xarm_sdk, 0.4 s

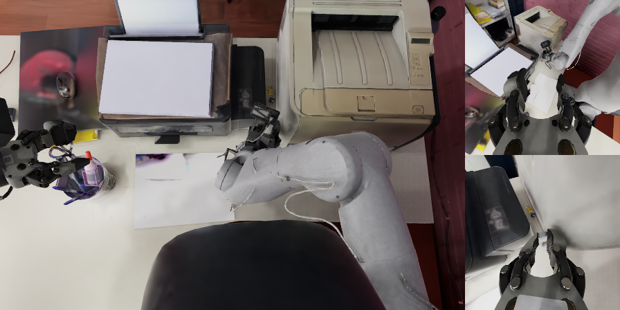R 483 -120 114, 75 -43 -50, -46 -88 6, 16. L 344 272 457, 38 -85 -36, -88 -46 16, 55. Camera 188 5 1017, 23 -1 -97, -4 -100 0
right.set_servo_cartesian([483.4, -120.1, 114.1, 172.9, -59.5, -21.6])
right.set_gripper_position(110)
left.set_servo_cartesian([343.5, 272.3, 456.6, 155.6, -66.7, -39.9])
left.set_gripper_position(390)

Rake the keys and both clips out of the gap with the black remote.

right.set_servo_cartesian([477.3, -117.2, 114.7, 172.5, -59.6, -20.8])
right.set_gripper_position(0)
left.set_servo_cartesian([343.4, 272.1, 456.7, 155.6, -66.8, -39.9])
left.set_gripper_position(392)
